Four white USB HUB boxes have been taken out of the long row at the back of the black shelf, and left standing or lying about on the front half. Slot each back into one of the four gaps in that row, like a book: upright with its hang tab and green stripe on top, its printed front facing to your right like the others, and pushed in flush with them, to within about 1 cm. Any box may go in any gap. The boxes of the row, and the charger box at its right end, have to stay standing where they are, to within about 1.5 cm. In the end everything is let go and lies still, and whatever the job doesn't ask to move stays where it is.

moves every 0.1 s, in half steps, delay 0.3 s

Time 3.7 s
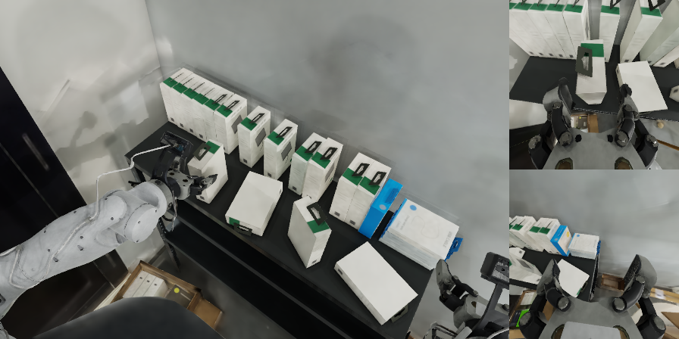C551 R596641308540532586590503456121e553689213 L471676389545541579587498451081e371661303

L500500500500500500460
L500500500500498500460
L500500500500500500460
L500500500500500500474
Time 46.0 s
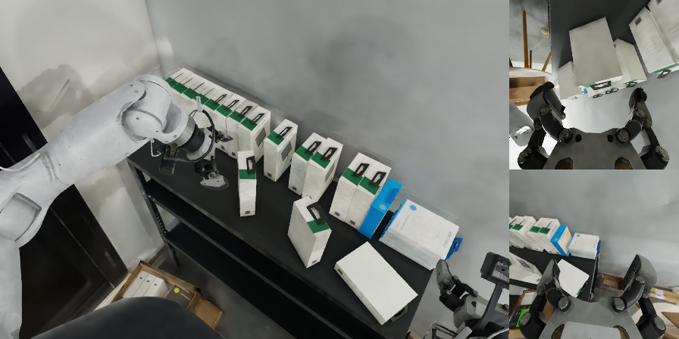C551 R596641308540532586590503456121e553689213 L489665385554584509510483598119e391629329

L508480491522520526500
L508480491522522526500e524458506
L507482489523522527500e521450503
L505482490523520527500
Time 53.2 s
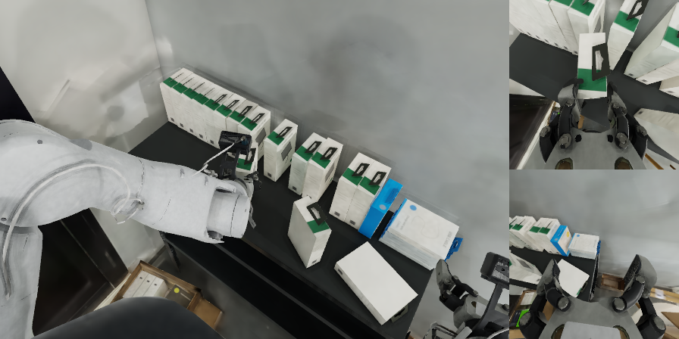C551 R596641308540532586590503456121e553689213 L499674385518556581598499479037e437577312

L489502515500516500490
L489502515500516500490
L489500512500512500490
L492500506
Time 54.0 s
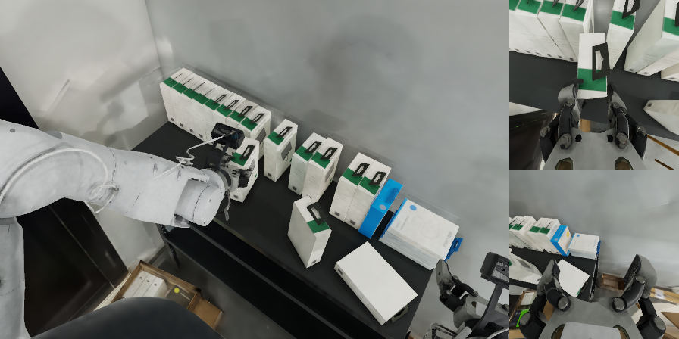C551 R596641308540532586590503456121e553689213 L496675389534556575591499459037e429576313

L508490519483506504490
L512482532487502503490
L515486530493500504490
L514494517
L512498505
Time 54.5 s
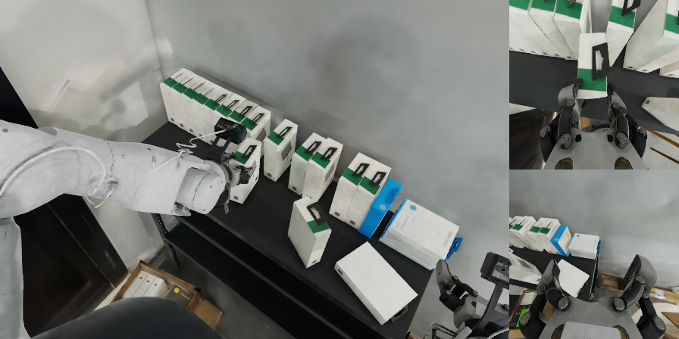C551 R596641308540532586590503456121e553689213 L497675390535563569590497457037e429576313

L511502504500504500490
L508502509499506498490
L504502517500508500490
L498502523500510500490
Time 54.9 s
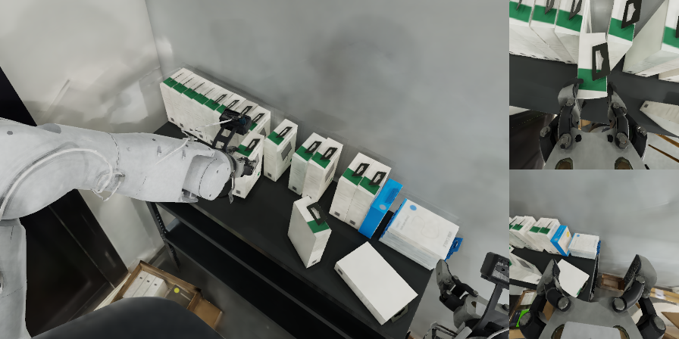C551 R596641308540532586590503456121e553689213 L499674393534565568590497457037e431576313

L501502526502510499490e487514516
L502502527502510499490
L511506528505510496490
L513508531508510494490
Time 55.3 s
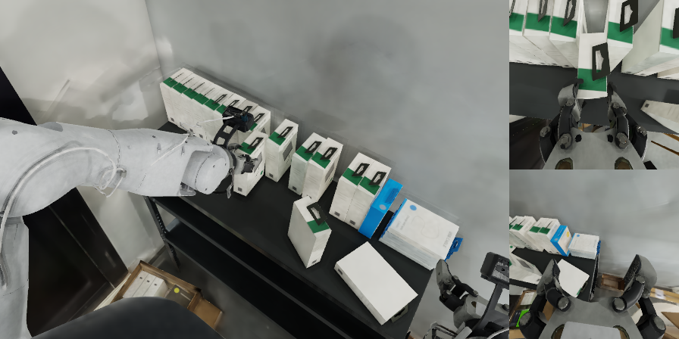C551 R596641308540532586590503456121e553689213 L500674396539565565587497451037e430578314

L510510531508506494490
L511510525506502498490
L511506519504500499490
L513504512503502497490
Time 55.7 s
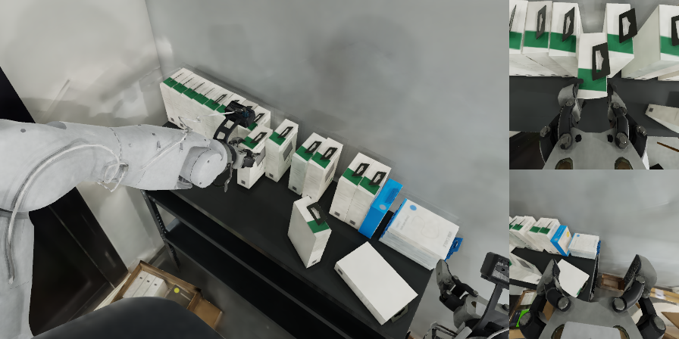C551 R596641308540532586590503456121e553689213 L503675401546561565583497444037e430581318

L511502509
L511504509503500497490
L512504511505500496490
L512506511
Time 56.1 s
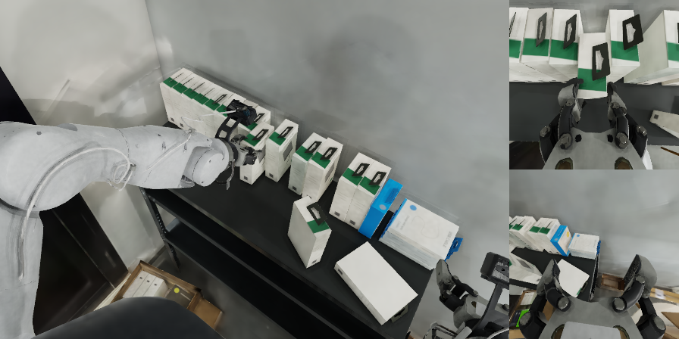C551 R596641308540532586590503456121e553689213 L504676405547559566583497444037e431584320

L509504508
L507500502
L504500499e494504505
Le493504504
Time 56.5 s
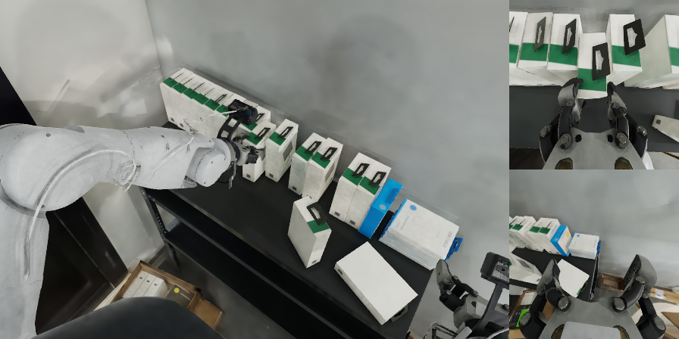C551 R596641308540532586590503456121e553689213 L505677407548557567583497444037e432586321

hold
hold
hold
L500500500502500499517
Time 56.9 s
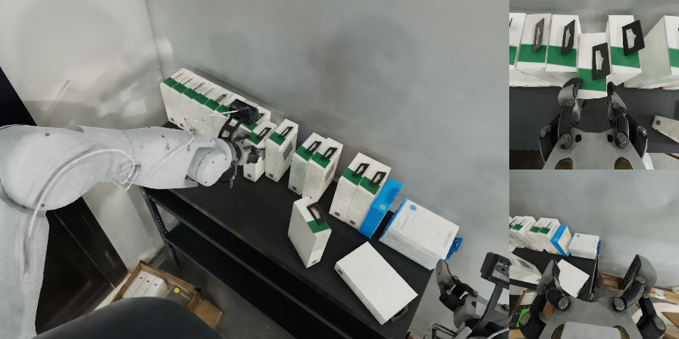C551 R596641308540532586590503456121e553689213 L506677407548557567582497443037e432587321

L500498500502500499517
L486506480500500500513
L472516461
L472528458500506500500
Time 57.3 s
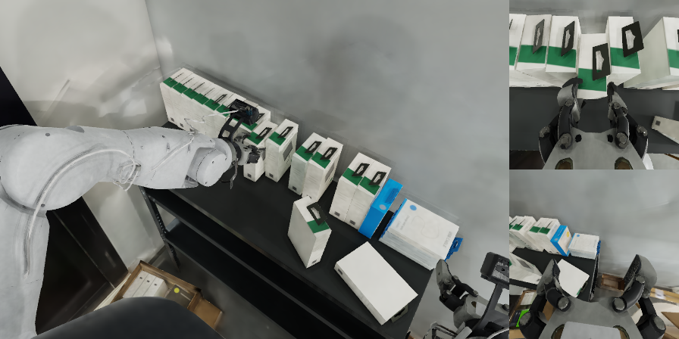C551 R596641308540532586590503456121e553689213 L506676408548556567582497443044e431587321

L479536463501510502500
L497550463500516503500
L510562460498522501500e496530520
L506546474498514501500e493524516
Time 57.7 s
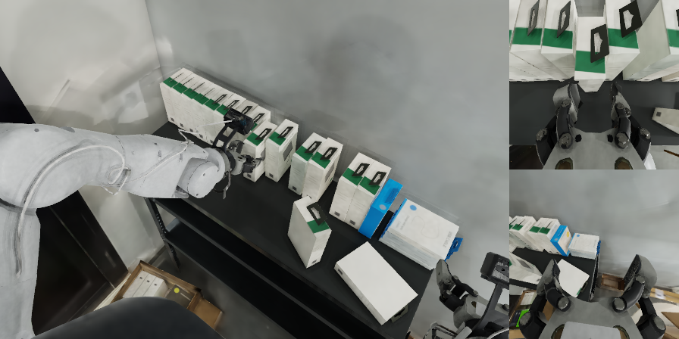C551 R596641308540532586590503456121e553689213 L503679402550556566581497442052e429585321

L511536488498514501500
L523532496501520502500
L523526515500514500500
L520514530
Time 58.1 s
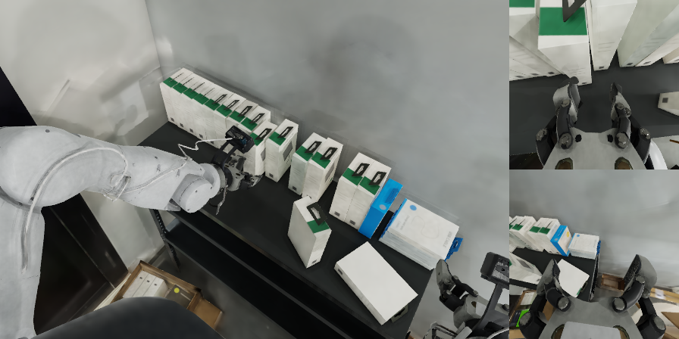C551 R596641308540532586590503456121e553689213 L503688395556556560574498433052e428589323

L524502535
L526500530
L522500526
L518502524
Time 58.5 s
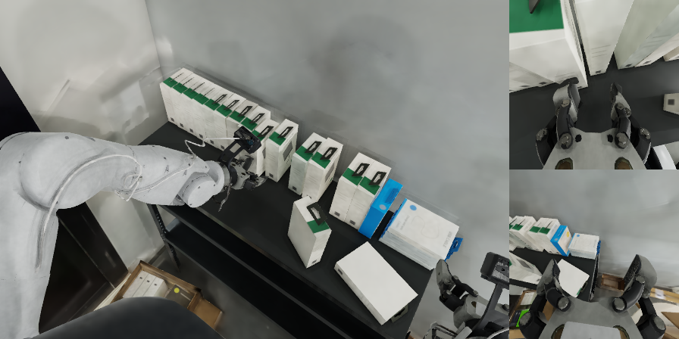C551 R596641308540532586590503456121e553689213 L509692398562556555568498426052e431595326

L510502512e498516507
L505502503e494508505
L479482476
L457462453
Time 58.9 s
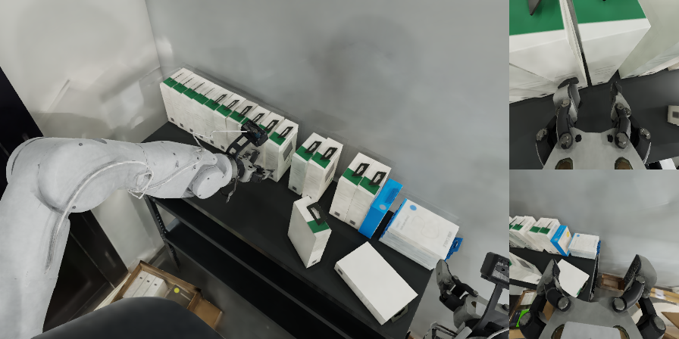C551 R596641308540532586590503456121e553689213 L512692403562556555568498426052e434598327

L449428462
L452410478
L474438494e448464482
L490478498e472492498
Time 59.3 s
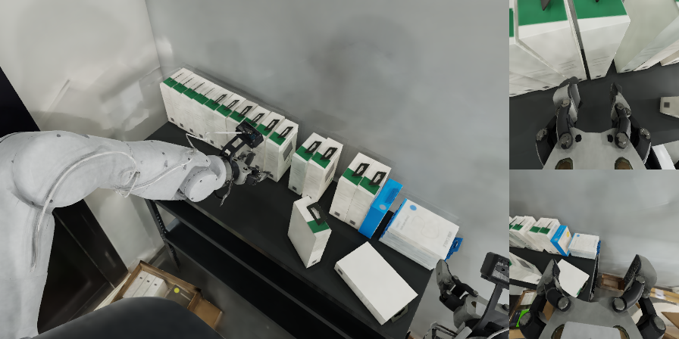C551 R596641308540532586590503456121e553689213 L508687398562557555567498426052e428593325

L499502496
L500502497
hold
hold
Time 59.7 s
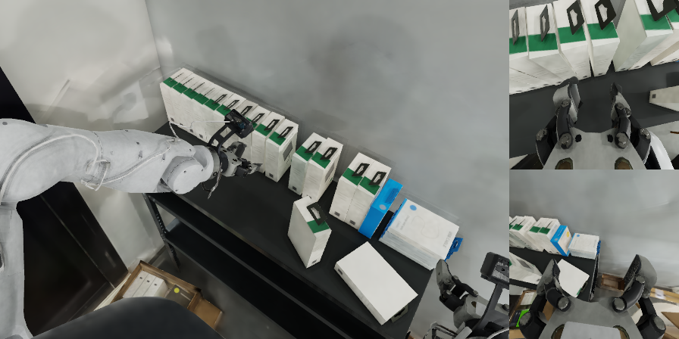C551 R596641308540532586590503456121e553689213 L503677397562556555568498426052e420586322

L500496469498502501540
L501490439498506504540
L501488449500506503540
L500486450500508503538
L499486438498510504526
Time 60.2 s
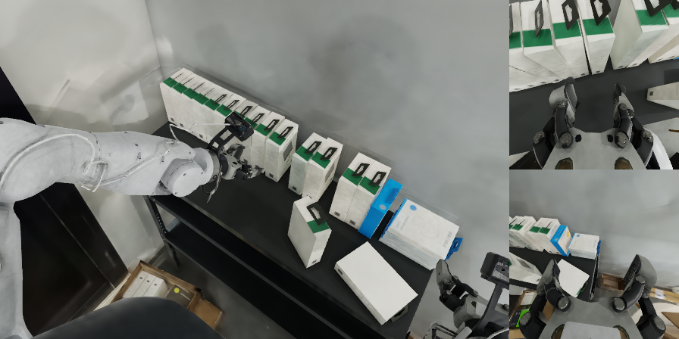C551 R596641308540532586590503456121e553689213 L503678394562557555567498426063e420585321

L502482428497510505513e469476479
L499488456497506503500e475488489
L509484455497508500500
L513484441498510504500
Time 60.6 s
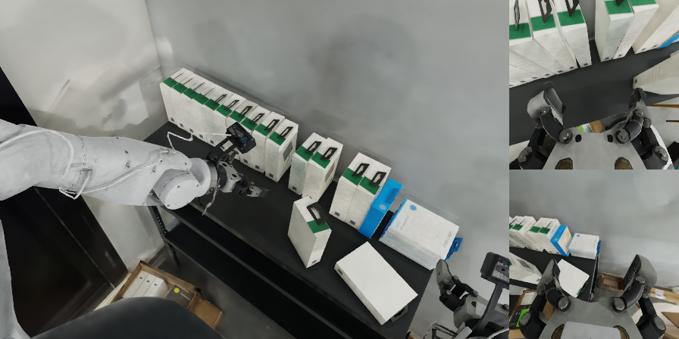C551 R596641308540532586590503456121e553689213 L504675382564559550563499422118e417580317

L514482427497512505500
L511486454498508504500
L516484457500508503500
L524482445498510504500e492490488
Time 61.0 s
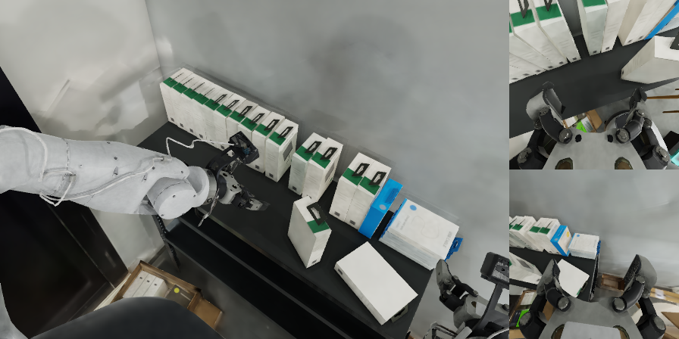C551 R596641308540532586590503456121e553689213 L505673369565562544557499418120e413576314

L531476432497512505500e491488487
L522482458498508501500
L530482464498508501500
L539482459498508504500
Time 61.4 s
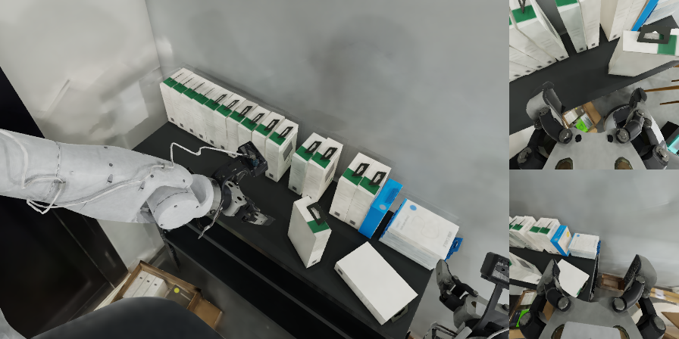C551 R596641308540532586590503456121e553689213 L508670358565565539552499415120e413573310

L546476455498510504500
L535480467498508501500
L529484478498506501500
L527488485
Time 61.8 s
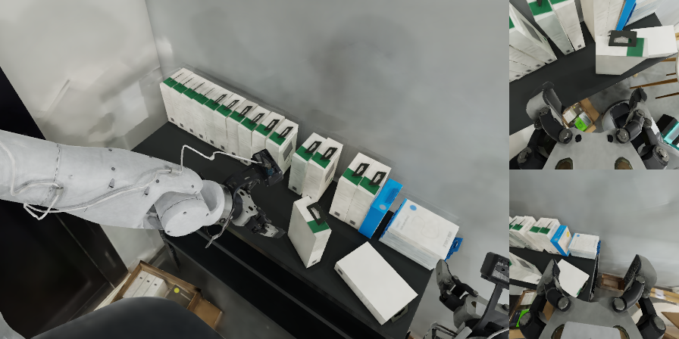C551 R596641308540532586590503456121e553689213 L515667349566568534547499412120e414571309

L527490488500504500500e510502505
L519494489e505504506
L516494491498502501500
L515494493
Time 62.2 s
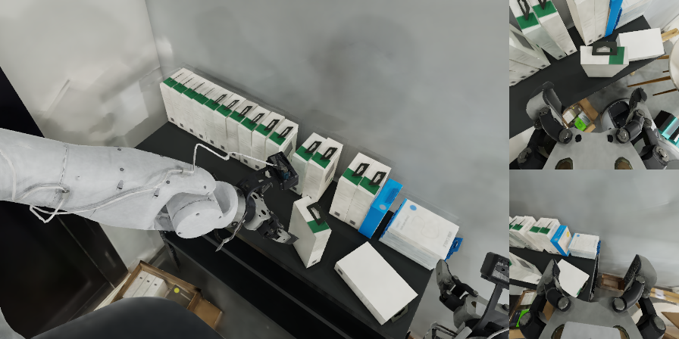C551 R596641308540532586590503456121e553689213 L520664345566569531543498410120e417570307

L515494493
L512496492500502500500
L513496494498504501500
L507498496
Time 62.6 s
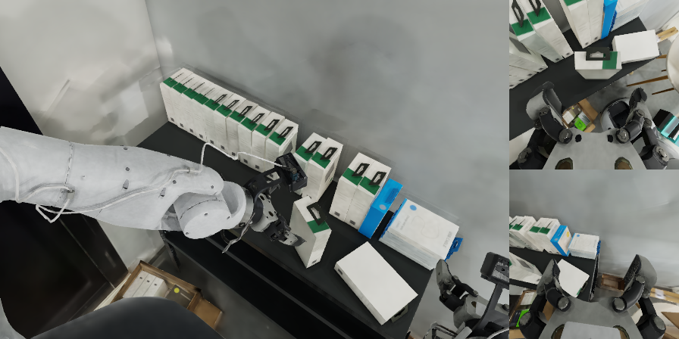C551 R596641308540532586590503456121e553689213 L523663343566569530542498409120e418570308

L504498499
hold
hold
hold
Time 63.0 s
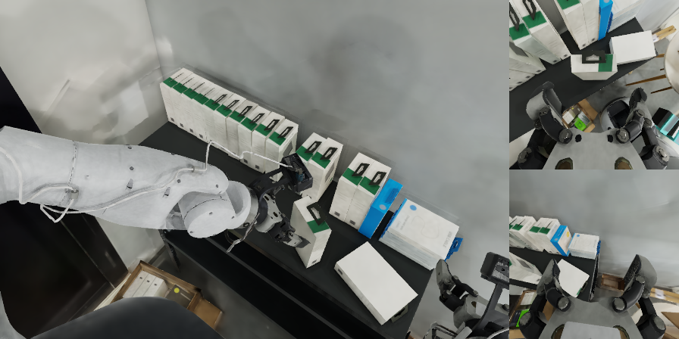C551 R596641308540532586590503456121e553689213 L525662342566570528541498409120e420570308

L514522504
L529544509
L536558511
L532552512501498502500
L523540509
L521532509e521526522
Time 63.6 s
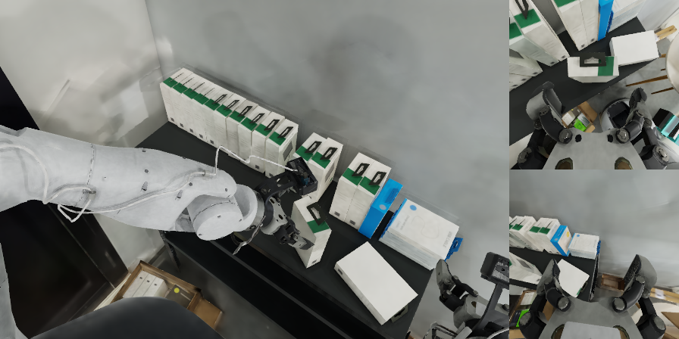C551 R596641308540532586590503456121e553689213 L529667343566570528541498409120e425572310

L518528509e515526521
L515524505
L512518505
L511514507
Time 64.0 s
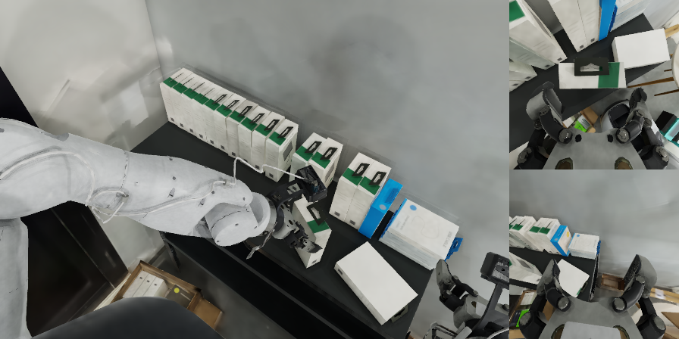C551 R596641308540532586590503456121e553689213 L534675345566570529541499409120e432577314

L510512505
L510512505
L510512502
L508514501
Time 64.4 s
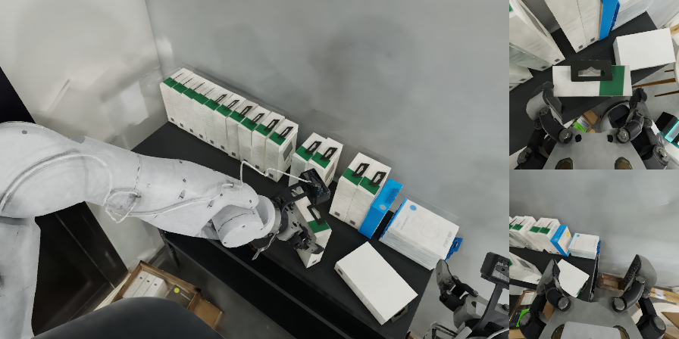C551 R596641308540532586590503456121e553689213 L536679346565570529541498409120e434580316

L506510500
L502504499
hold
hold
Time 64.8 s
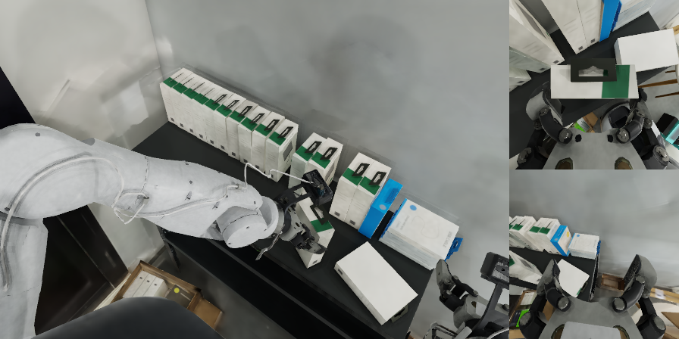C551 R596641308540532586590503456121e553689213 L537681347566570529542499409120e436582316

hold
L502500499499500498464
L502500499499500498464
L499502498500500500475
L497504500500500500479
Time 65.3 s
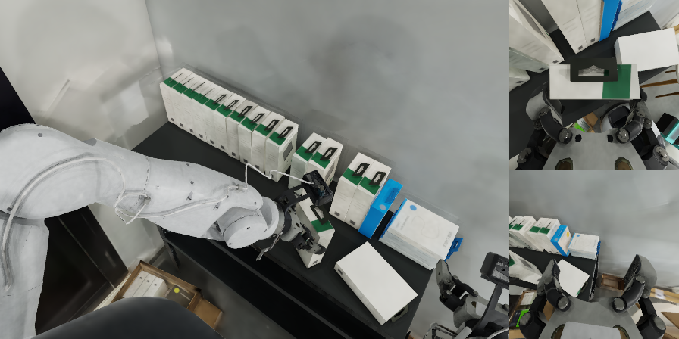C551 R596641308540532586590503456121e553689213 L538681347566570529542499409116e436582316

L499502498500500500479
L497502500500500500479
L492490512500508500490
L485476523500516500490
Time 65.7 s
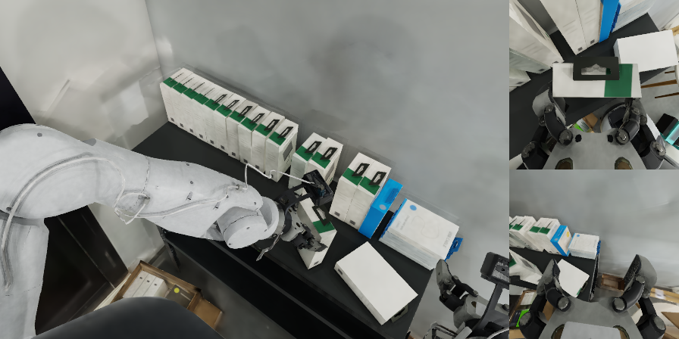C551 R596641308540532586590503456121e553689213 L538680347566569529541498409106e436582316

L482474534500522500490
L484478540503528497490
L484486540503532497490
L484492540502532499490
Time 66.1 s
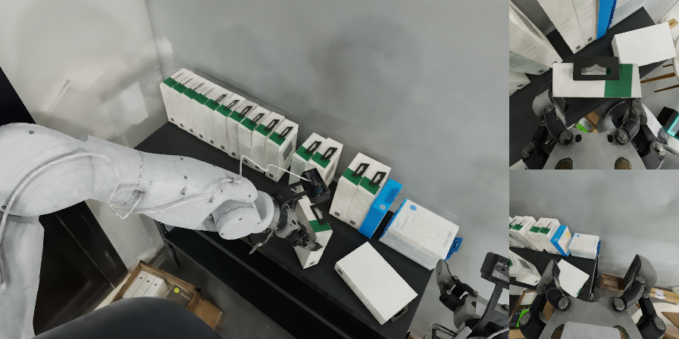C551 R596641308540532586590503456121e553689213 L536679347568570521533497405106e434582317

L484494540502530499490
L484496540502528499490e485536526
L492496531502516499490e488526520
L497496524500510497490
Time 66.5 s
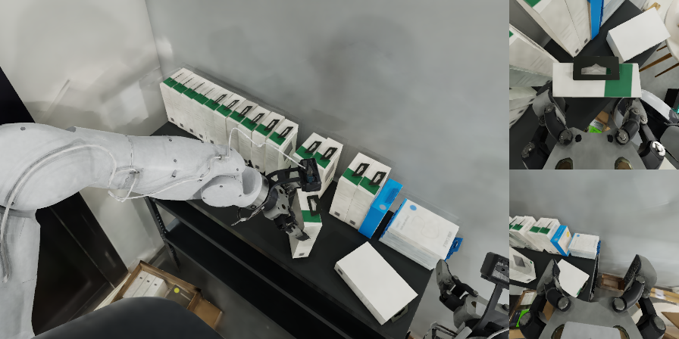C551 R596641308540532586590503456121e553689213 L532678352571570504508498400106e430585320

L497496515500512497490
L497498521500510497490
L498498520502506496490
L500502516
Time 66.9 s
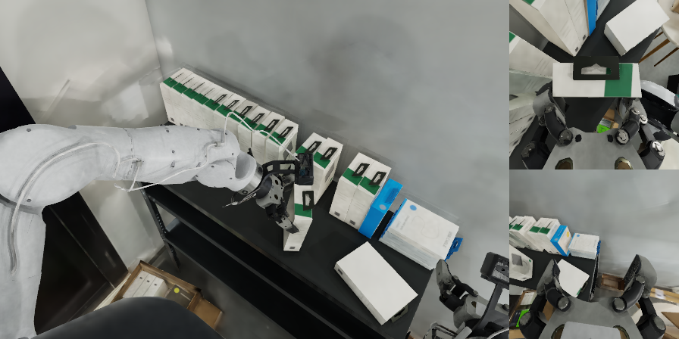C551 R596641308540532586590503456121e553689213 L529679356571571495495498400106e429589323

L501504510
L501506507
L501502507
L500502506
